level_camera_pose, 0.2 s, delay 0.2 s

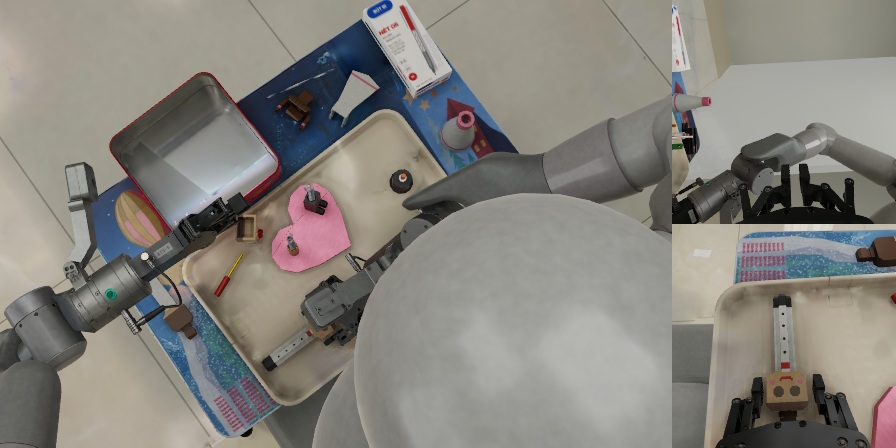R -19 1222 52, -57 71 -42, -60 -1 80, 47. L -115 953 175, 82 0 57, 0 -100 0, 9. Camera 1241, 0 99 16, 100 0 0
R495805263443571458440499580047 L471738294582500557500400500009

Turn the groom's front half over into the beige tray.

R495806263443571458440500580036 L471738294582500557500400500008
